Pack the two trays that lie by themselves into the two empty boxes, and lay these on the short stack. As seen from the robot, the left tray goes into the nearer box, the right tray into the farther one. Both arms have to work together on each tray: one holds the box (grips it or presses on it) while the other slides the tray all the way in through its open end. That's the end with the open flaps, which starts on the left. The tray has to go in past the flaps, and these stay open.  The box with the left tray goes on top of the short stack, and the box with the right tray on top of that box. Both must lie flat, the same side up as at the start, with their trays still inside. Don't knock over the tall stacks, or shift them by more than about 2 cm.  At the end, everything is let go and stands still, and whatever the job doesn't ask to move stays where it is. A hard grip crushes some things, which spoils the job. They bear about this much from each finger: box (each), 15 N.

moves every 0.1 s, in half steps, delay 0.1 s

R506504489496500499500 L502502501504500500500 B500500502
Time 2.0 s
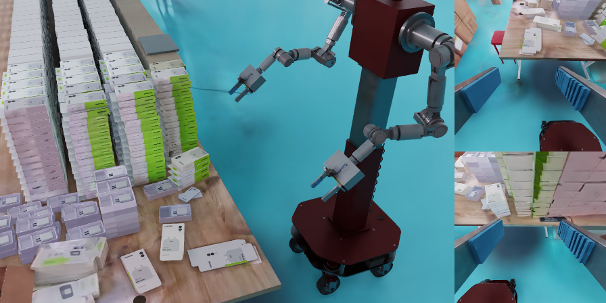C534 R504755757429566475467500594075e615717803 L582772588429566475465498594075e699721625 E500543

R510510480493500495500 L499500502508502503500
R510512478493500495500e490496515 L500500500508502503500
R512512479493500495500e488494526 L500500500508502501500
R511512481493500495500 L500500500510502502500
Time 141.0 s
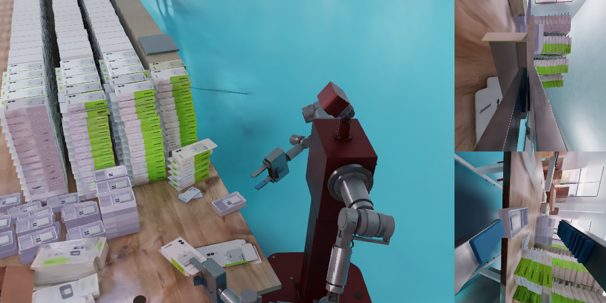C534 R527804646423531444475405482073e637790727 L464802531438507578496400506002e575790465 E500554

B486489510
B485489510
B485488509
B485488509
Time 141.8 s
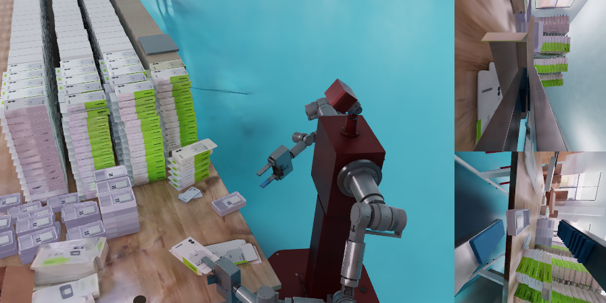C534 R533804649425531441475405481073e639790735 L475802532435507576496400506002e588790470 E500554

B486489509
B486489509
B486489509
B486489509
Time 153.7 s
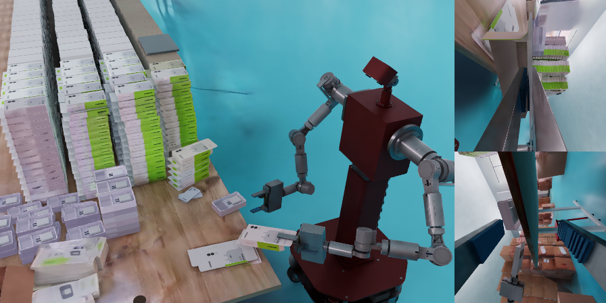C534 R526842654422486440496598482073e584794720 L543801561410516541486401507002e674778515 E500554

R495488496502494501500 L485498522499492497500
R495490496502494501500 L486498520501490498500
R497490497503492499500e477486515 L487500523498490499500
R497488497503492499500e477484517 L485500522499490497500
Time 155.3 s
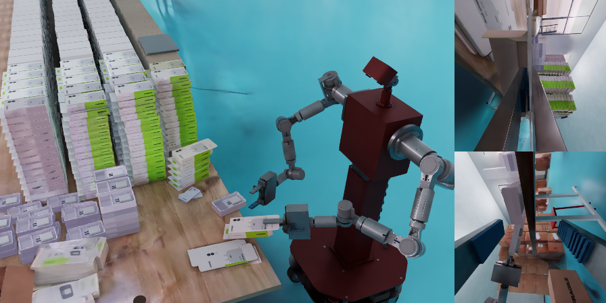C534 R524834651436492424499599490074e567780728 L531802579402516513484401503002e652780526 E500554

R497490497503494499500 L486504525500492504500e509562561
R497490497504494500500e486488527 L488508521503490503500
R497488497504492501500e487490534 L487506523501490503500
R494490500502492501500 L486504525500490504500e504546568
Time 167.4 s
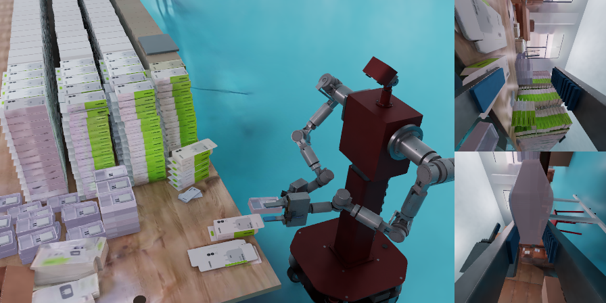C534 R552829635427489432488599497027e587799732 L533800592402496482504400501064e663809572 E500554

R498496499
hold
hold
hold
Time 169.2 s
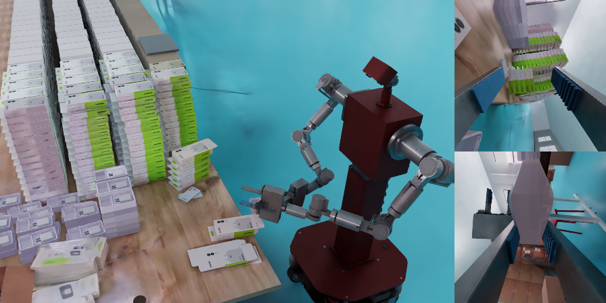C534 R553829635427489432488599497027e587799732 L510794614408495538509401509064e640793560 E500554

L477532481489524468500e453434467
L485530466488518470500e461438472
L491530456488512470500e467442479
L497522456492508469500e475448482
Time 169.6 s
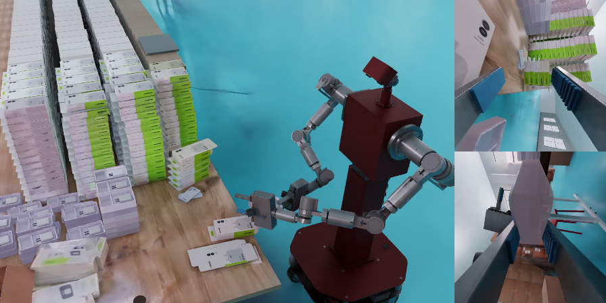C534 R553829635427489432488599497027e587799732 L505803609419522554486403519064e630779554 E500554

L500514460494504476500e480456486
L502510467496502483500e487468489
L502504479497502490500e491480495
L500498494e496492499
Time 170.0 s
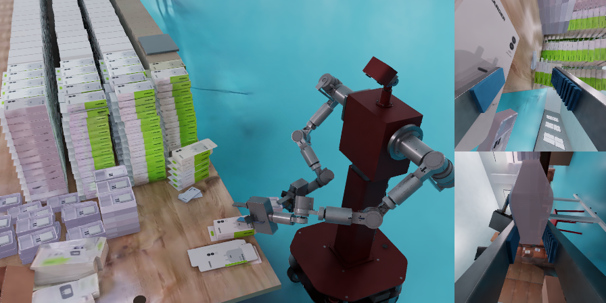C534 R553829635427489432488599497027e587799732 L505807601426537556471407523064e626771551 E500554

hold
hold
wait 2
R504500489 L500504500
R509502478 L500506500
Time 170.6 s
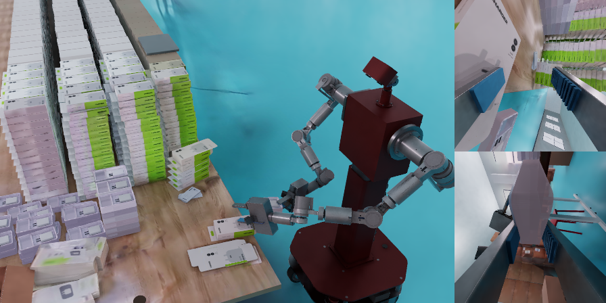C534 R553829634427489432488599497027e587799732 L505807600426538556470407523064e625770551 E500554

R512502475499500502500 L500506500
R512504475 L500508500
R510502474499500502500 L500508500
R507502481e506494474
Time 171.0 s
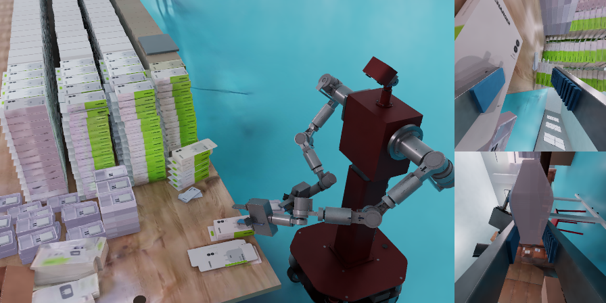C534 R554829629427488433486599497027e590800727 L505809600426538555470407523064e625770551 E500554

R507500481e504492474 L500502500
R505498476 L500504500
R506498472 L500506500
R508500473 L500504500
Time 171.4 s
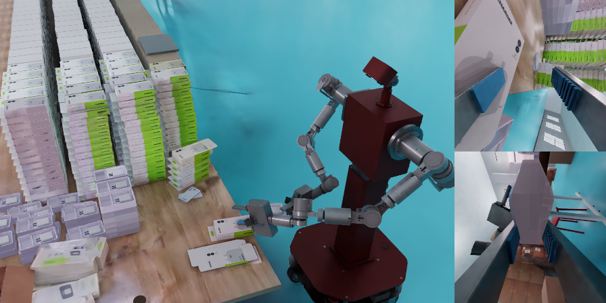C534 R556830624427488432486599497027e593799721 L505810600426538555470407523064e625770552 E500554

R508498473 L500502500
R505498476 L500504500
R504498478
R505500481 L500502500
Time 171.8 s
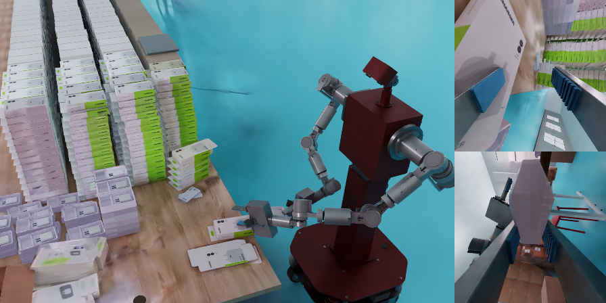C534 R557830619428488432486599497027e596799717 L505811600426538555470407523064e625771553 E500554

R505500482
R504498484 L499502502
R503498486
R503500486
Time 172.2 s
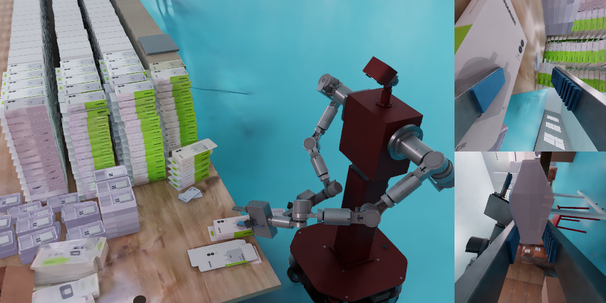C534 R558829616427487432486599497027e598798713 L505811600426538555470407523064e625771553 E500554

R504500489
R504500491 L500502500
R502500490
R502498490
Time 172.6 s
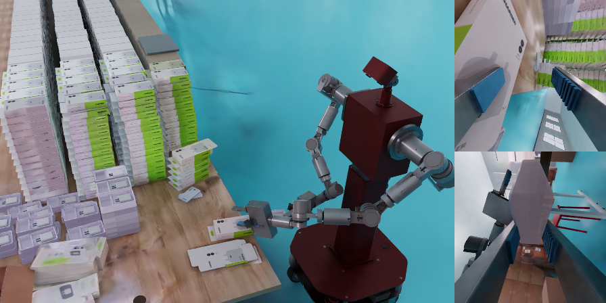C534 R558829613427487433486599497027e601798711 L504811600426538556470407523064e625771554 E500554

R503498493
R502500494 L500502500
R500498494
R500498494
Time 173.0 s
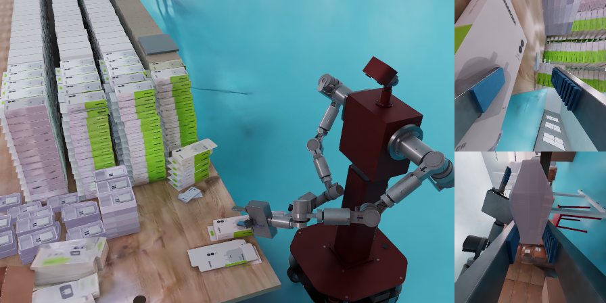C534 R558829611427487433486599496027e602797709 L504811600426537556470407523064e625771554 E500554

R500498494 L500502500
R503498493
R503498493 L500502500
R500498494
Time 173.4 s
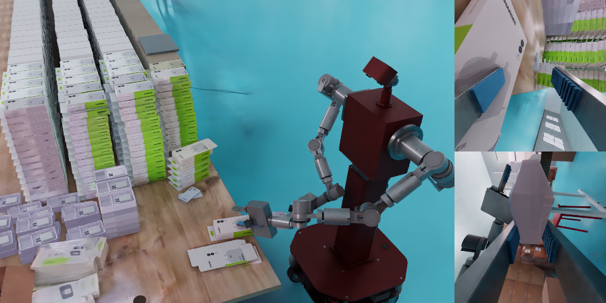C534 R559829610427487433486599497027e603797708 L504811600426537556470407523064e625771554 E500554

R500498494
R502500494 L502502501
R502498494
R501498496
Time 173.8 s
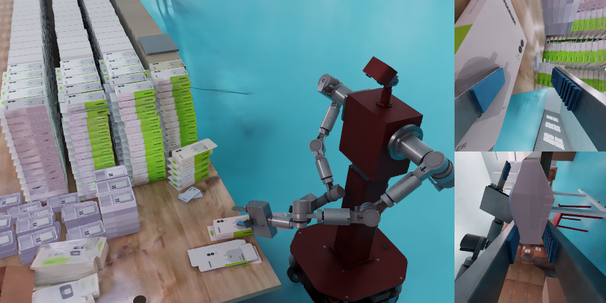C534 R559829609427487433486599496027e604797707 L504811601426537556471407523064e625771554 E500554

Re506504507
Re506504507
hold
hold
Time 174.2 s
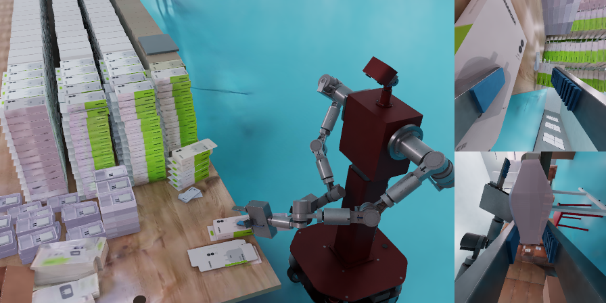C534 R559829608427488432487599496027e605797707 L504811601426537556471407523064e625771554 E500554

hold
hold
hold
hold
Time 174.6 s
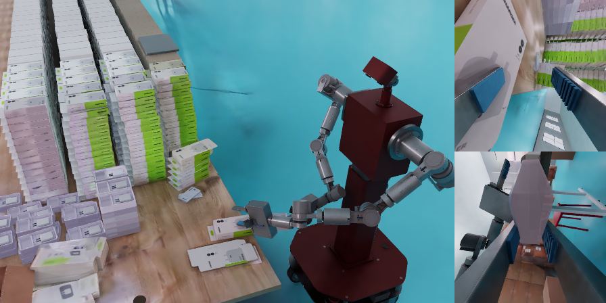C534 R560829608427488432487599496027e605797707 L504811601426537556471407523064e625771554 E500554

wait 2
R488498498499498502500
R476496495
R475494493
R477494493
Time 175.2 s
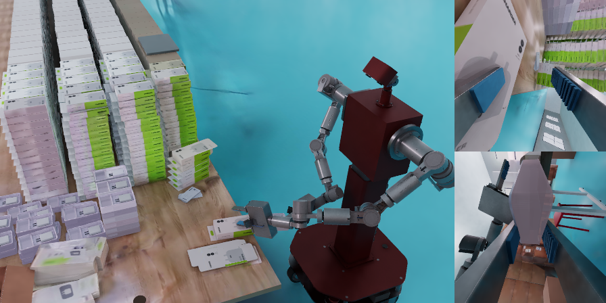C534 R556829608428487432486599496027e605797707 L504811601426537556471407523064e625771554 E500554

R476496495
R477498493
R486502497
R494506498
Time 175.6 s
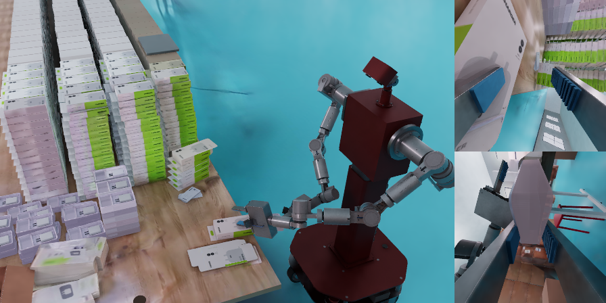C534 R551829607428487432486599496027e604796706 L504811601426537556471407523064e625771554 E500554

R496504499499498497500
R499504497500498496500
R490496498501500492500
R488488498502500488500
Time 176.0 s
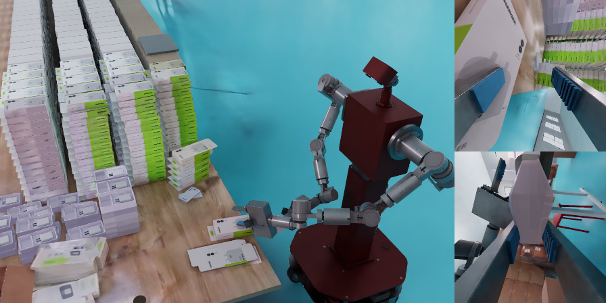C534 R551829606429488431487599497027e603795706 L504811601426537556471407523063e625771554 E500554

R479486498502500488500
R474486496502502488500
R484492498501500492500
R485496499
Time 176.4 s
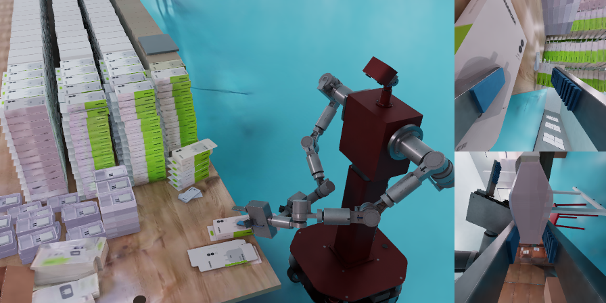C534 R547827605428495431495600499027e595794709 L504811601426537556471407523063e625771554 E500554

R482496497
R482496495499502497500
R484498496
R487498495501500496500
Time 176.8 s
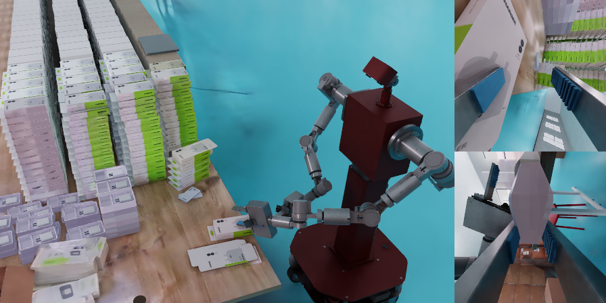C534 R543826605427497431496600499027e592793709 L504811601426537556471407523063e625771554 E500554

R488498498
R490498498
R491498496
R490498498
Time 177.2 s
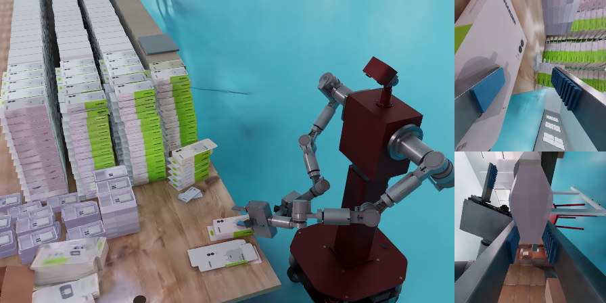C534 R541826604428498431498600499027e591792709 L504811601426537556471407523063e625771554 E500554

R492500499
R493500497
R493500497
R494498498
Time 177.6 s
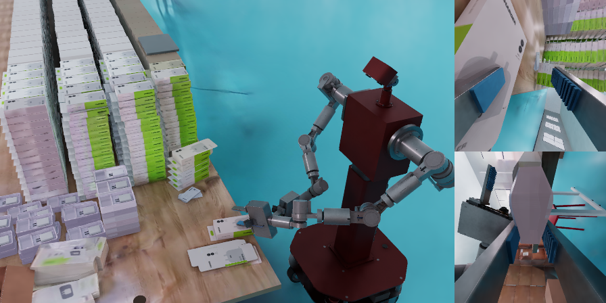C534 R539826603427498431498600499027e591791708 L504811601426537556471407523063e625771554 E500554

R494498498
R494500500499500497500
R494500500
R494498498
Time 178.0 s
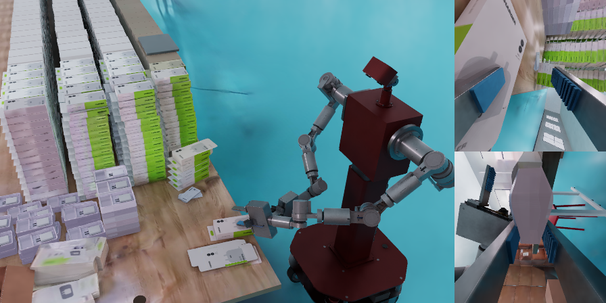C534 R538825603427498431498600499027e591791708 L504811601426537556471407523063e625771554 E500554

R494498498
R494500498
R494500498
R494498500
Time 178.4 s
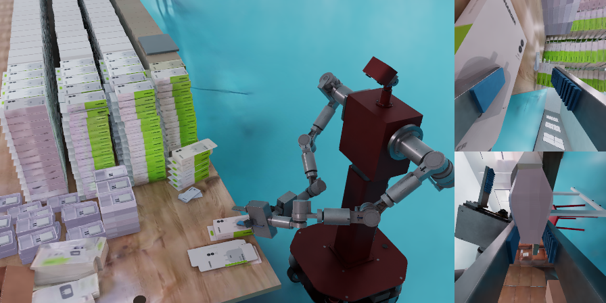C534 R536825603427498431499600499027e591790708 L504811601426537556471407523063e625771554 E500554

hold
hold
hold
hold
R501500498500500500519
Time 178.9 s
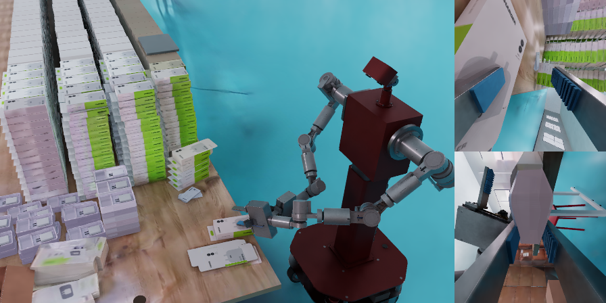C534 R536825603427499431499600499027e590790707 L504811601426537556471407523063e625771554 E500554

R500500500500500500519
R500500500500500500506
hold
hold
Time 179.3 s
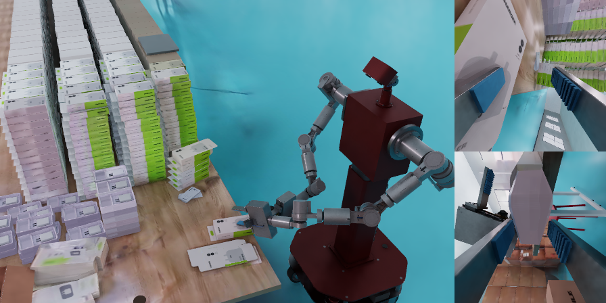C534 R535825603427499431499600499046e590790707 L504811601426537556471407523063e625771554 E500554

hold
R512500502
R524500505
R525500507
R525502507
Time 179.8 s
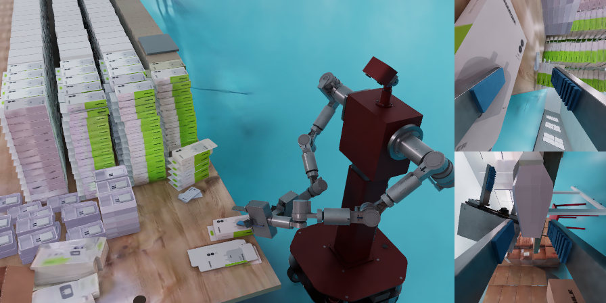C534 R539825603428498431499600498046e591791708 L504811601426537556471407523063e625771554 E500554

R516502504
R518500505
R523498507
R525498507
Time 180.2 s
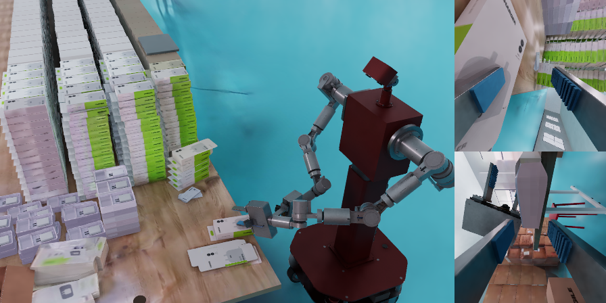C534 R543825604428498431499600498046e591792709 L504811601426537556471407523063e625771554 E500554

R523498507
R514490497501500498478e490490494
R507480488501500498478e486482486
R504476484502500501492
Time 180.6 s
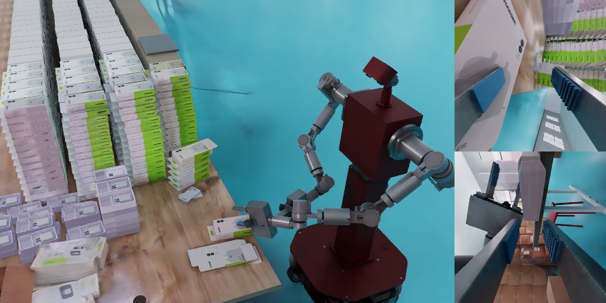C534 R547824605427499431500600499029e590792710 L504811601426537556471407523063e625771554 E500554

R504484491
R491494495500500500495
R482500497500500500495
R482500497e492484488
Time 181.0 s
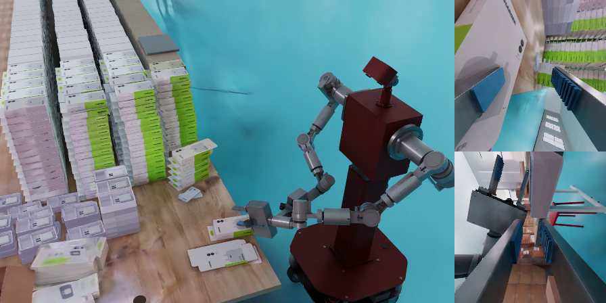C534 R547821603428500431499600500022e589790708 L504811601426537556471407523063e625771554 E500554

R484500496e492484486
R484498496
R486498497
R488498498
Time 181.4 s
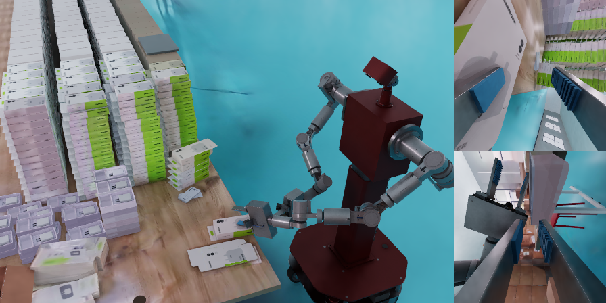C534 R543821602427500431500600500021e587788707 L504811601426537556471407523063e625771554 E500554

R488500498
R490500498
R493498497
R493498497
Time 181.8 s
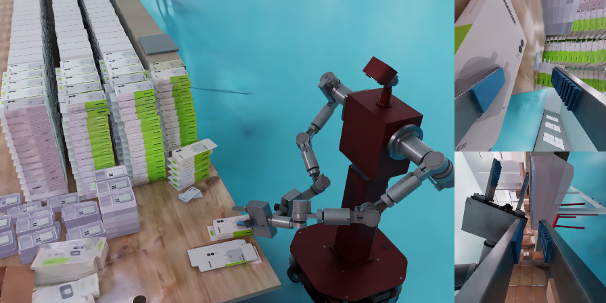C534 R541821602427500431500600500021e587787706 L504811601426537556471407523063e625771554 E500554

R493500497
R492500499
R494500500
R494498498
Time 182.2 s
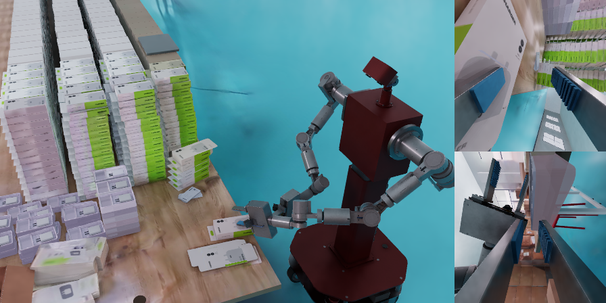C534 R539821601427500431500600500021e587787706 L504811601426537556471407523063e625771554 E500554

R493498497
R492500499
R494500500
R494498498
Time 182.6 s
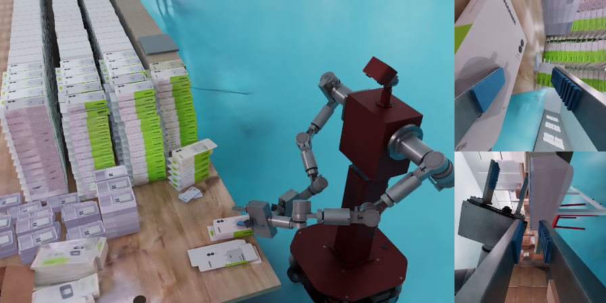C534 R538821601427500431500600500021e587787706 L504811601426537556471407523063e625771554 E500554

R494498498
R492500499
R494500500
hold
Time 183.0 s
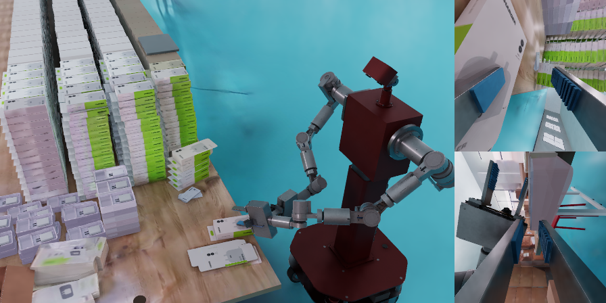C534 R536821601427500432500600500021e587786705 L504811601426537556471407523063e625771554 E500554

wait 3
R489500496
R479500494
R474498494
R476498495
